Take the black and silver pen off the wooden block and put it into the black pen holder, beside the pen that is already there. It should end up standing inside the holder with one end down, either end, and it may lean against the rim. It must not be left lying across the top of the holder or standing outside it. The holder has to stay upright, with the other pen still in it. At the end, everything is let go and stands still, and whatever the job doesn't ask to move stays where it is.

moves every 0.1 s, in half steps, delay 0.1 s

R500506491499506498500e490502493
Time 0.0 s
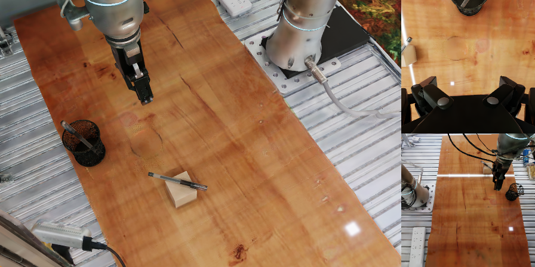C563 R470706386502600499549498413093e558554444

R503520468498518490500e466510474
R507538435498534481500e434520449
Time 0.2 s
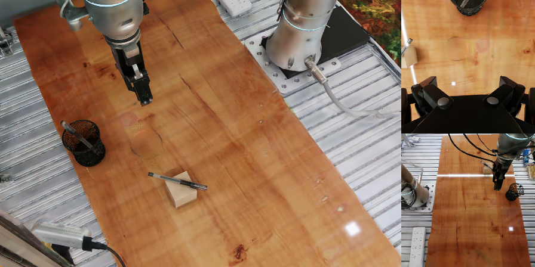C563 R470706385504600498545497411093e557554443

R508556404501548473500e407536424
R512572380503554468500e392552409
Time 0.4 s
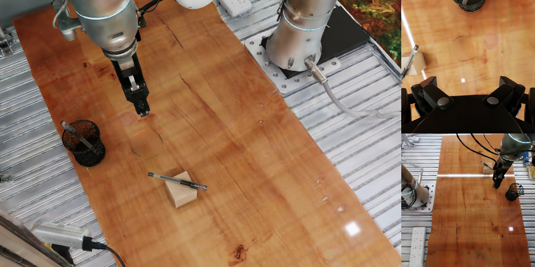C563 R472710378511599497530494405093e550556438

R515582367504554465500e386566403
R523584368505550464500e394576404
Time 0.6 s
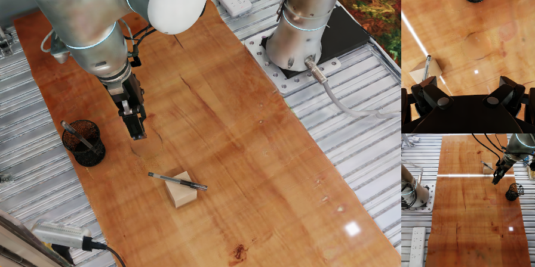C563 R474717367522597494507493401093e540561430

R526578380507544468500e411576413
R521564402506534475500e433566432
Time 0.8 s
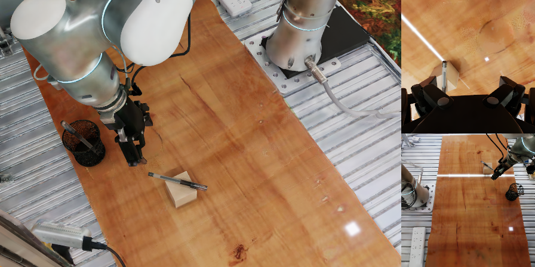C563 R478725355533594492487495401093e531568421

R513542437504520485500e457546456
R503520472501508493500e480522481
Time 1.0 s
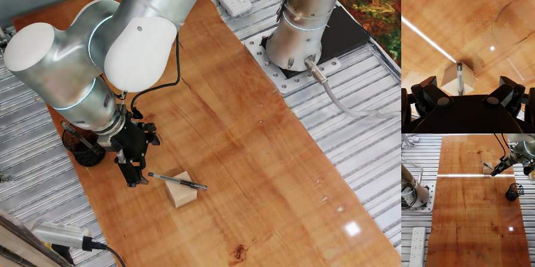C563 R480731347539591490476499403093e525574416

R499506489
hold
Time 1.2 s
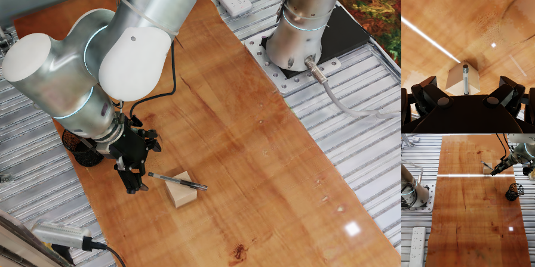C563 R480732344541591489474500403093e524576414

hold
hold
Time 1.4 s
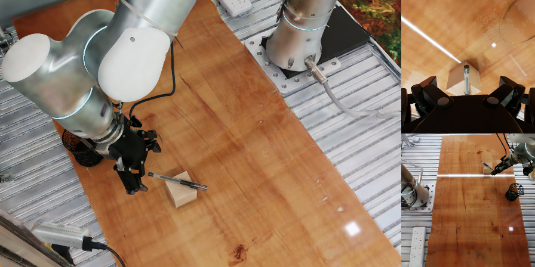C563 R480732344541591489474500403093e523576414

hold
R502502499500500500462
R504506498500500500462
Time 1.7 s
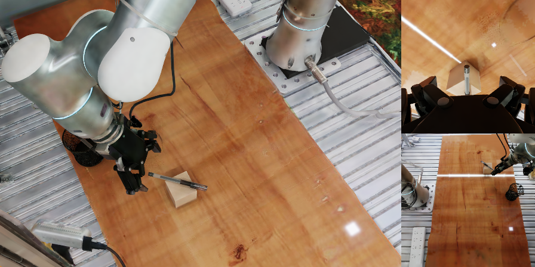C563 R480732344541590489474500403093e523576414

R504508498500500500464
R504508500500500500481
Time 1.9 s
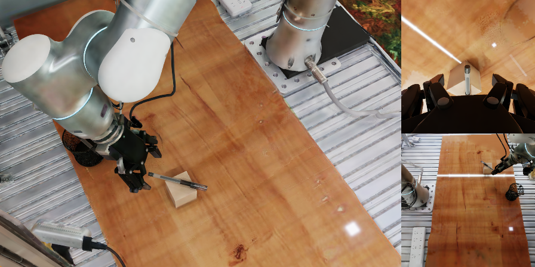C563 R480733344541590489474500403067e523576414

R504508500
R504508500
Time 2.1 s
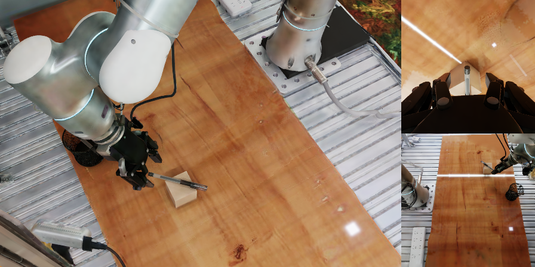C563 R481733344541590489474500403056e523576413

R506508499
R504506500
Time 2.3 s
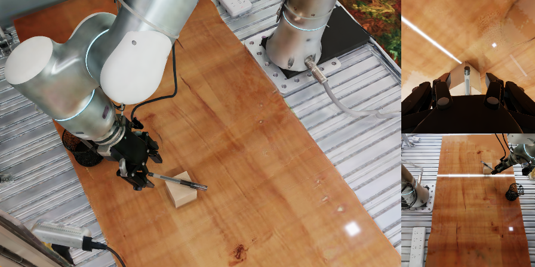C563 R481734344541591489474499403056e523576413

R504504498500498500481
R504506498500498500481
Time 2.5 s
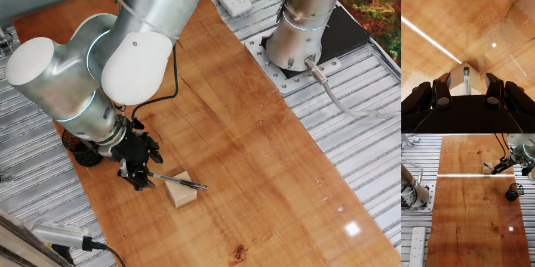C563 R481734344541590489474500403055e523576413

R504506498500500500482
R504506498
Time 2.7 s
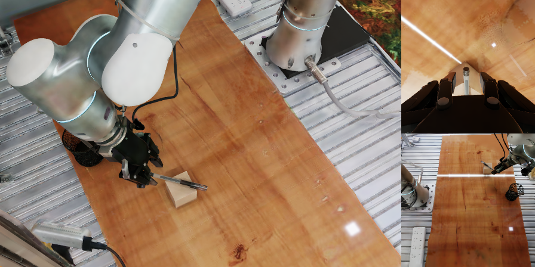C563 R481735344541590489475500403038e523577413

R505506497
R505506497
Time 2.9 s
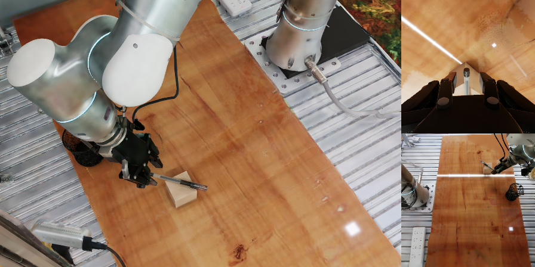C563 R481735344541591489474499403037e523577413

R505506497
R505504497500500500464
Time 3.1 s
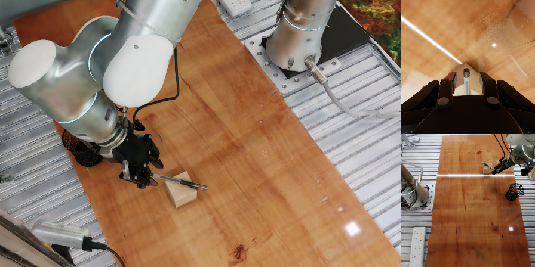C563 R482736344541591489474500403037e523577412

R504504498500500500464
R504502498500500500465
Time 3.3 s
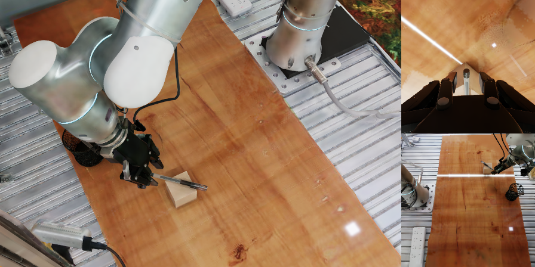C563 R482736344541591489474500403027e523577412

R504500498500500500482
R504500498500500500491
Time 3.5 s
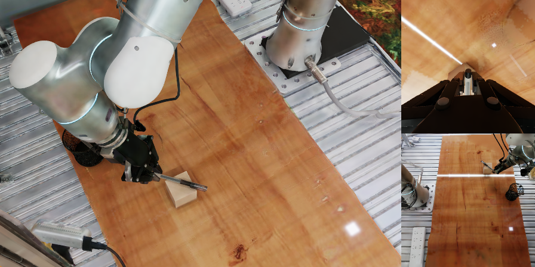C563 R482736344541591489474500403010e523577412

R504500498500500500491
R504500498500500500491
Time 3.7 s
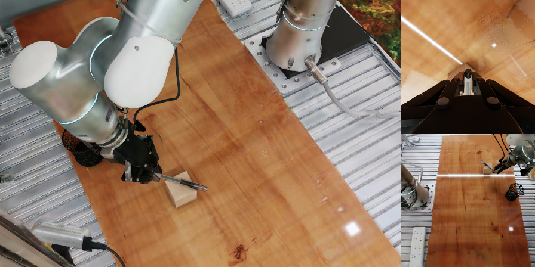C563 R482736344541591489474500403010e523577412

hold
R500484500
R498468501
R478450506503500512491
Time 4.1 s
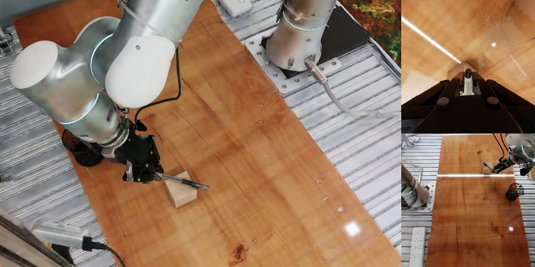C563 R483735344542590489474500403010e524576413

R458438509505500524491
R447436514507498534491
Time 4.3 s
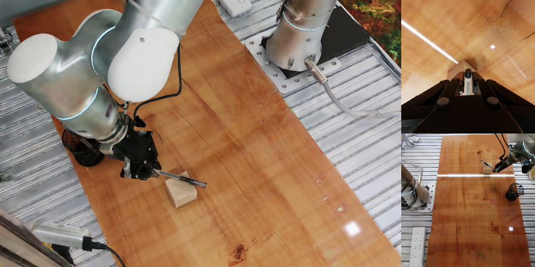C563 R480731345537593491474501403010e527573414

R442442522509498538491
R442448527509498538491
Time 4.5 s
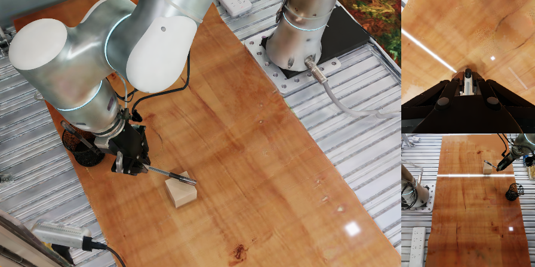C563 R473725346524597493474500403010e533569416

R442452531511500537491
R443452533511500537491
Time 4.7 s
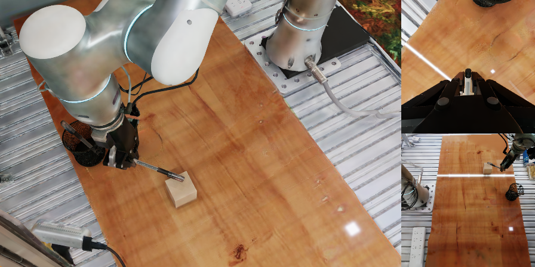C563 R467720348511599497474499403010e539565418

R444452531511498537491
R443452533511498537491
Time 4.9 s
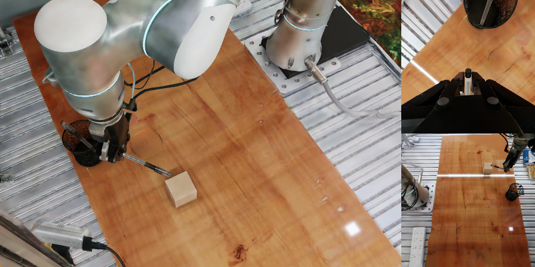C563 R460715350497600500474499403010e543563419

R443454533511500537491
R442456536511500537491
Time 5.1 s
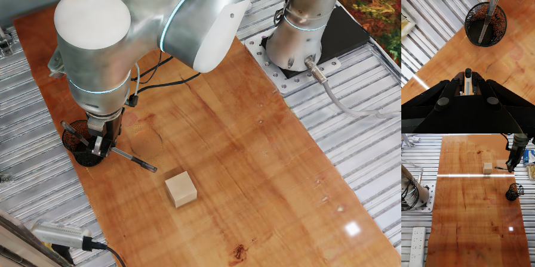C563 R453709352483598503475499403010e547561421

R443458538512500536491
R442458540512500536491
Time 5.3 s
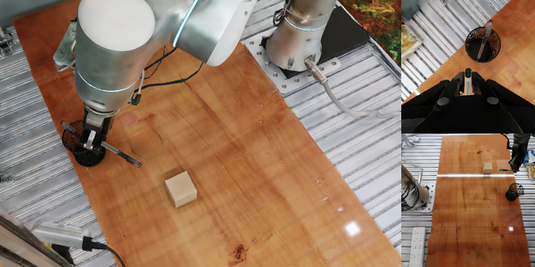C563 R447704354469595507475499403010e551559422

R439456539511500537491
R438458542511500537491
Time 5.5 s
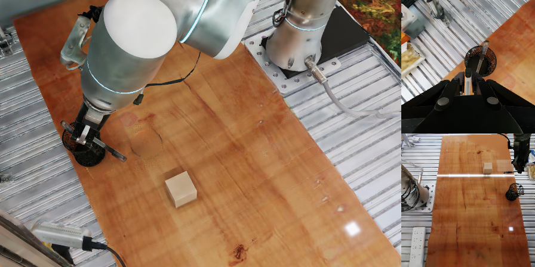C563 R441699356456589510475499403010e553558423

R437458545512502536491
R436458543512502534491
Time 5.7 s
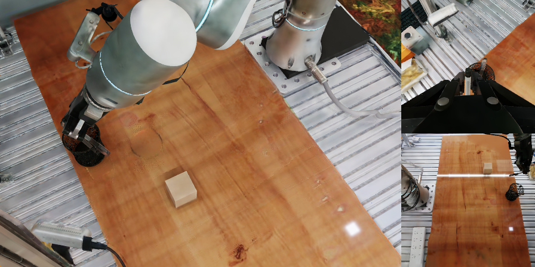C563 R434694358444582513476499403010e554558424

R433454540512502536491
R438458538511502537491
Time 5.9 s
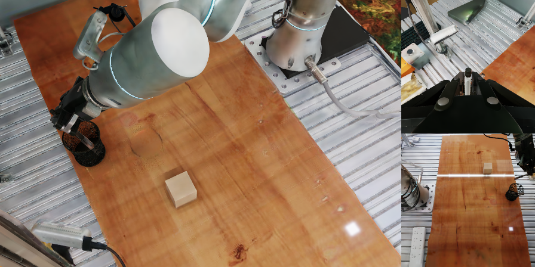C563 R428690361433573516476499403010e554557424

R447464533512502536491
R471484527509502520491
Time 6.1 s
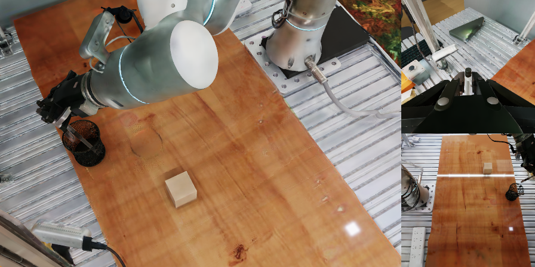C563 R422685363424562518476498403010e554557424

R489500514504500505491
R494500507
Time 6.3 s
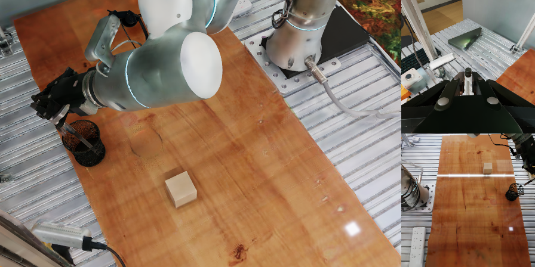C563 R421684365421558520476500403010e554558423

R495498504
R494498505
